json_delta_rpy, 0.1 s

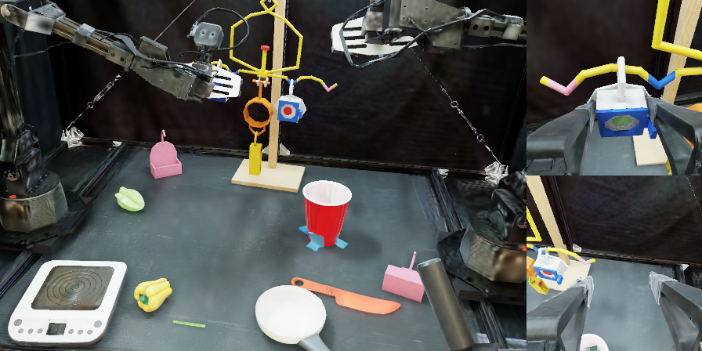R 145 -182 384, 89 9 -45, 14 -99 8, 54. L 242 123 274, 96 -8 -25, -10 -99 -7, 45. Camera -808 -98 618, 88 9 -47, 12 -99 4

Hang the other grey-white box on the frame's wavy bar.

{"left": {"grip": 0.00}}
